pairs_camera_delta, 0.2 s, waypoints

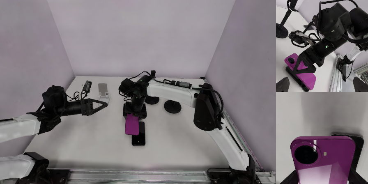R -29 137 709, -21 69 69, 98 13 17, 70. L -153 56 593, 95 -9 31, 30 -7 -95, 93. Camera 661, 1 -75 -66

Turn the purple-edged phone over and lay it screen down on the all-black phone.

R: position x=+32 y=+46 z=+14 rotation rx=-5.2 ry=+9.6 rz=-7.9 grip=-12 | L: position x=-20 y=+5 z=+12 rotation rx=+1.6 ry=-7.3 rz=-0.6 grip=+1
